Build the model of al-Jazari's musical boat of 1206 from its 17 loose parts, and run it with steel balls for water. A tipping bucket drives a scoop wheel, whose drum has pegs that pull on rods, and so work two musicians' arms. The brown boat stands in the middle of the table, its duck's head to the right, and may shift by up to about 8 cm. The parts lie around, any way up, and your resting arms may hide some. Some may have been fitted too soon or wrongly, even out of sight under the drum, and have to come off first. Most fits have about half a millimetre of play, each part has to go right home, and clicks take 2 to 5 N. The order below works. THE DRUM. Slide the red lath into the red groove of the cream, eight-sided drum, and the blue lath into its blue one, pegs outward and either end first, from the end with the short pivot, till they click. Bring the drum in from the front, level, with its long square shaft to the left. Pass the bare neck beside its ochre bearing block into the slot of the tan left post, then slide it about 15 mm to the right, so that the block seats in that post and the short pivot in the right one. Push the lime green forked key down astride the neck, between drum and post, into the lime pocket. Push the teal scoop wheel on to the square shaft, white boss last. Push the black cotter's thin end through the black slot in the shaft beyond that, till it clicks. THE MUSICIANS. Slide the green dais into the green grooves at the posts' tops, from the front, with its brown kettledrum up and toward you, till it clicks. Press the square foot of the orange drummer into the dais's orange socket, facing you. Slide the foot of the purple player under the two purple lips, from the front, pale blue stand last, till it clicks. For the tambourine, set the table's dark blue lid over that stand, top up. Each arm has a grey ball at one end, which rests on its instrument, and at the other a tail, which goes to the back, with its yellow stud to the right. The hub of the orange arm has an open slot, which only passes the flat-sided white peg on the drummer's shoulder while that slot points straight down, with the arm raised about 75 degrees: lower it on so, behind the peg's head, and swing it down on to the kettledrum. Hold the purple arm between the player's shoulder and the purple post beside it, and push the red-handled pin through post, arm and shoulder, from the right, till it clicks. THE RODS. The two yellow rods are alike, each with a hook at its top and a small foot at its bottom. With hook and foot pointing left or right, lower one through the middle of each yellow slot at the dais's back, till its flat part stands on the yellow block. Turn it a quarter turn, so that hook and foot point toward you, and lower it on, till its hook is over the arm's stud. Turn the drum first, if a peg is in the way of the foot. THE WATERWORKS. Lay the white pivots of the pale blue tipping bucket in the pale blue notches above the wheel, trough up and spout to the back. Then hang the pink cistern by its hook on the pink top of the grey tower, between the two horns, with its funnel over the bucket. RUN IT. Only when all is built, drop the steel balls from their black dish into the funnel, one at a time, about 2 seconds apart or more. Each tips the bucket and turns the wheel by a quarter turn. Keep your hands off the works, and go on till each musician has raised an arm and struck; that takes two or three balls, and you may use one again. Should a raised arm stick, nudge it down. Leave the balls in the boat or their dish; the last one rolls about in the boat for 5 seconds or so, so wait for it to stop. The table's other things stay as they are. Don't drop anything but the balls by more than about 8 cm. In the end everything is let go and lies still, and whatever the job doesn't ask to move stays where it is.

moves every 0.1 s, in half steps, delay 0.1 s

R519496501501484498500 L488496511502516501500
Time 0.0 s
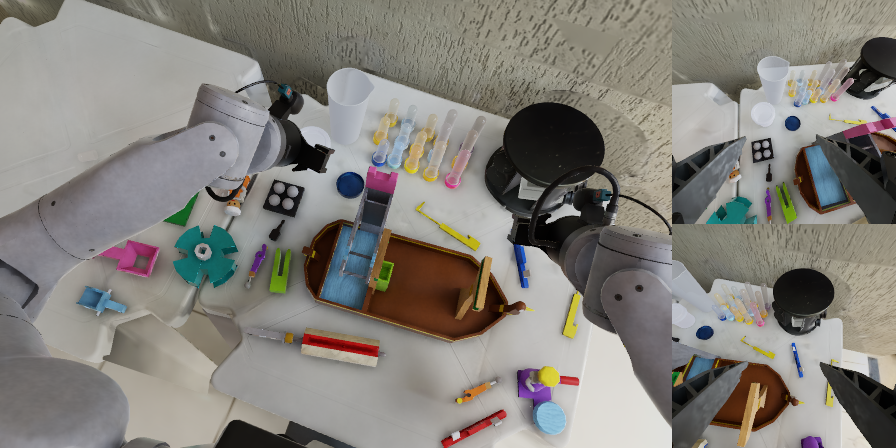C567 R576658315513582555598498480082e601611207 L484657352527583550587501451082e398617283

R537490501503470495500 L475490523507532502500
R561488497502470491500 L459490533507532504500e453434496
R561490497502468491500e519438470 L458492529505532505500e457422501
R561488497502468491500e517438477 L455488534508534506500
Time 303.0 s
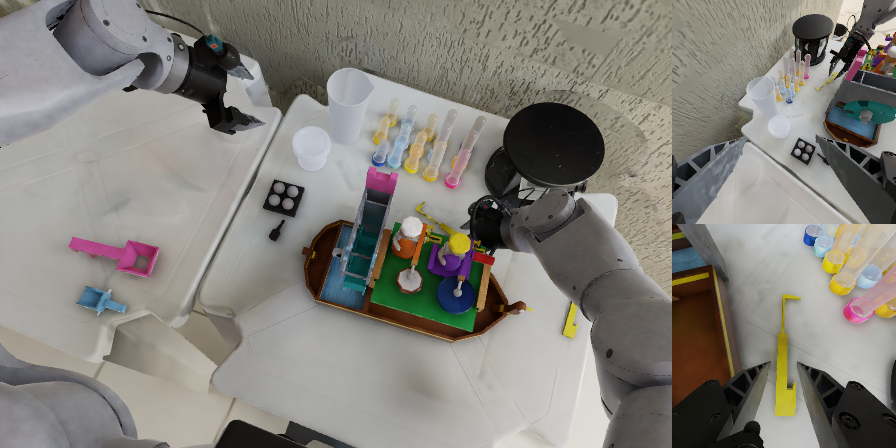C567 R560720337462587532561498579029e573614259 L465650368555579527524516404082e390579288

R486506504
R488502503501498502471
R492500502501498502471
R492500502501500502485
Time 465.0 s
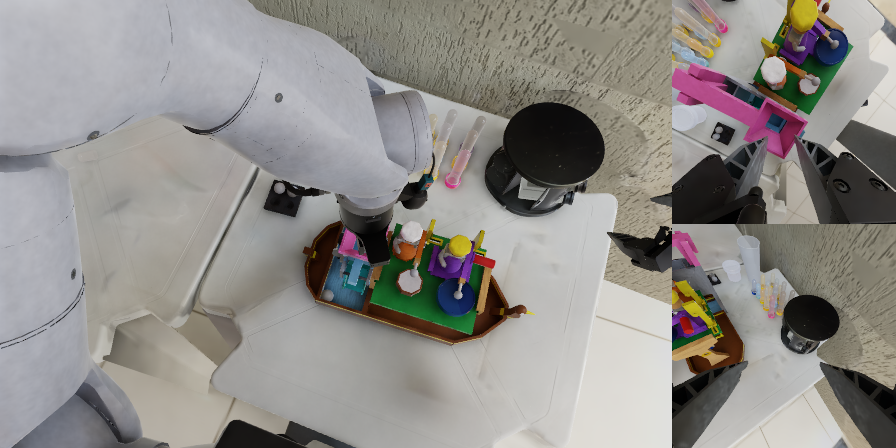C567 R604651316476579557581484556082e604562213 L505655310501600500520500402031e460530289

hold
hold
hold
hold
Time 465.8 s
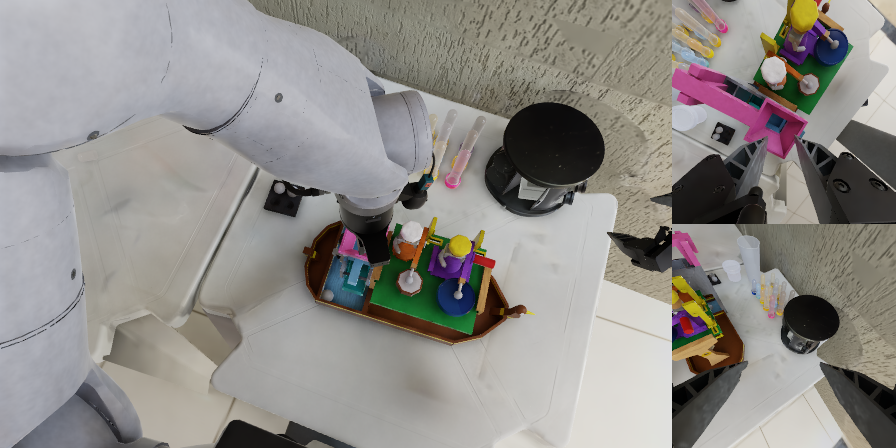C567 R604651316476579557581484556082e604562213 L505655310501600500520500402031e460530288

hold
hold
hold
hold
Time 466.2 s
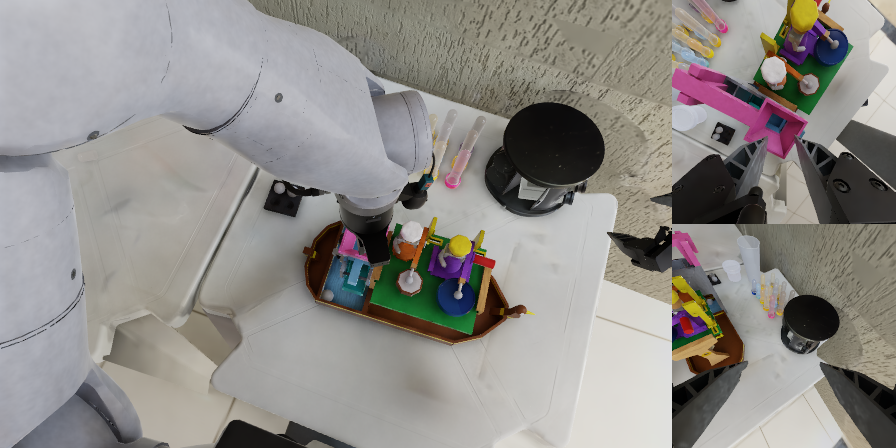C567 R604651316476579557581484556082e604562213 L505655310501600500520500402031e460530288

hold
hold
hold
hold
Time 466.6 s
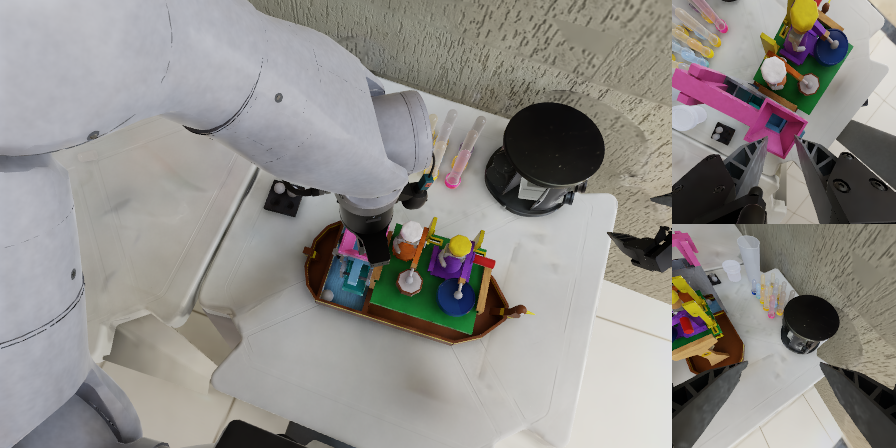C567 R604651316476579557581484556082e604562213 L505655310501600500520500402031e460530288

hold
hold
hold
hold
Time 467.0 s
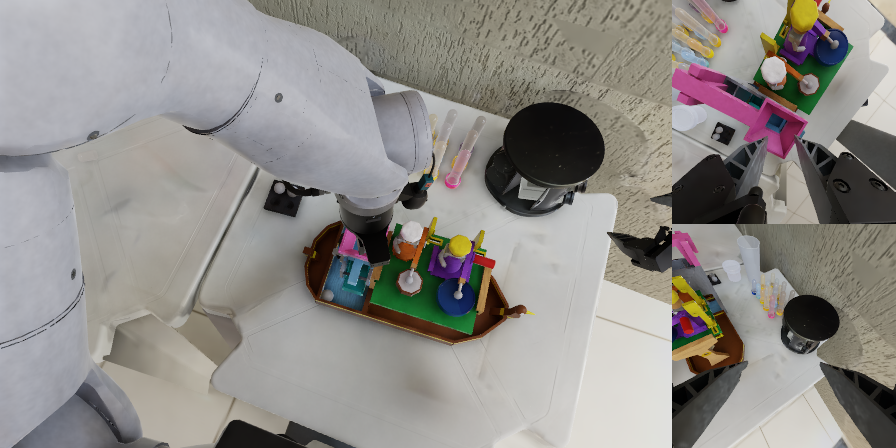C567 R604651316476579557581484556082e604562213 L505655310501600500520500402031e460530288

hold
hold
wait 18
L498480501
L498462501
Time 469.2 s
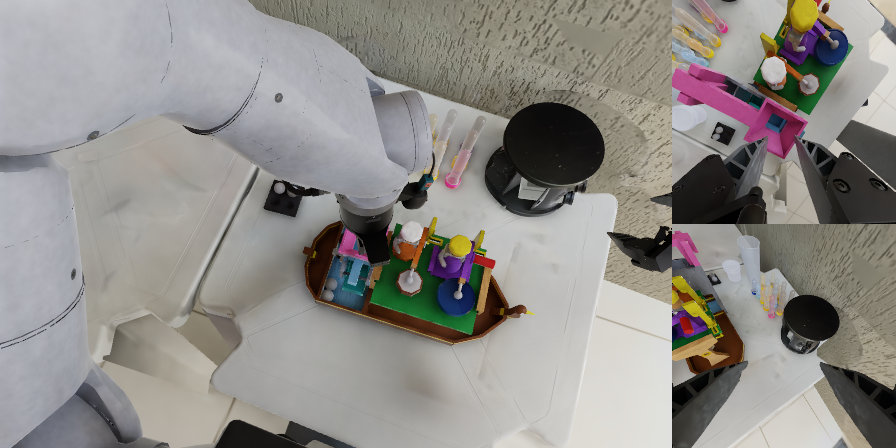C567 R604651316476579557581484556082e604562213 L505654310501600500520500402031e459530288

L492438519507500488500
L483424531512500474500
L469446547512500474540
L461476556511500479540
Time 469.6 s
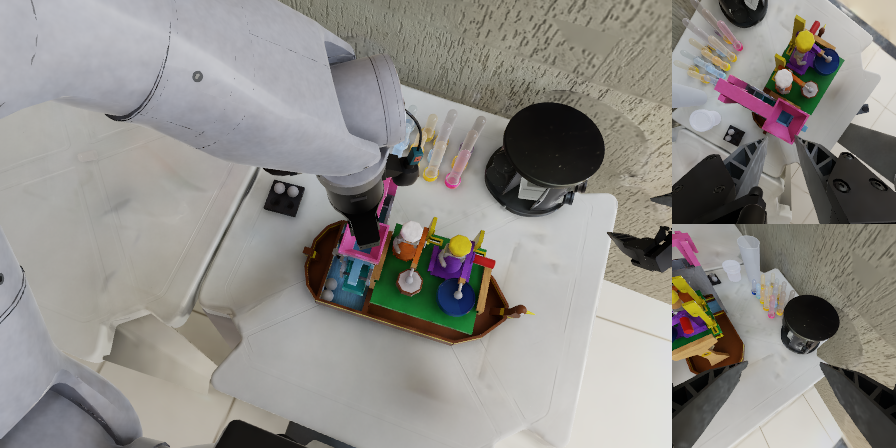C567 R604651316476579557581484556082e604562213 L503643314511599506520504402038e448525284

L457490557508498481538e410518513
L457498557506498482519e416526518
L459506556504498483507
L457512557505498486500
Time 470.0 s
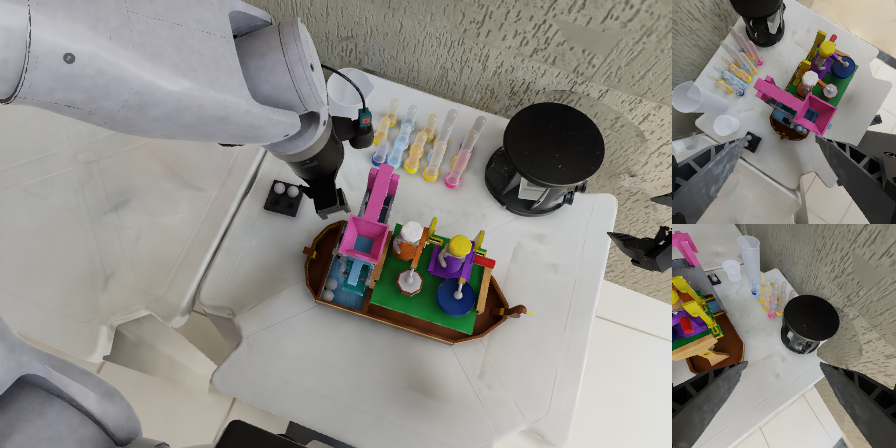C567 R604651316476579557581484556082e604562213 L495641326525596513519508402081e431527285

L472510534502498493500
L471512532502498491500
L465514548505500488500
L455518559505496488500
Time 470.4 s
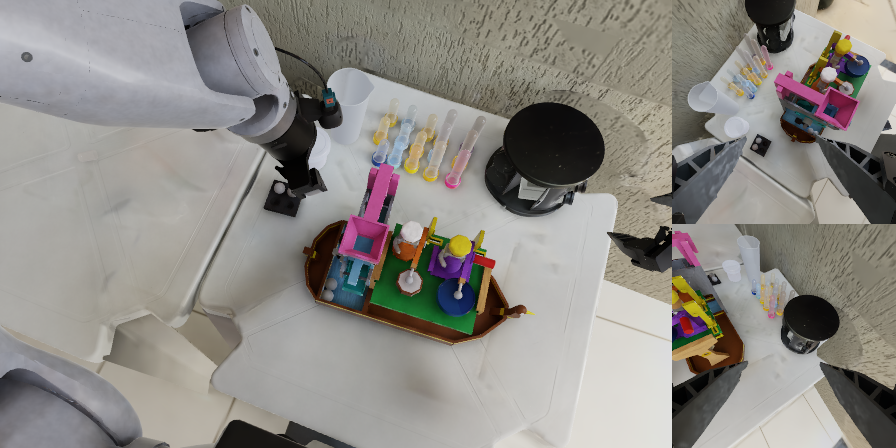C567 R604651316476579557581484556082e604562213 L489642335532593516520510402082e424530287

L472512534502498493500e468526510
L472514534500498494500e468528510
L467516548503500489500
L455520559505498488500
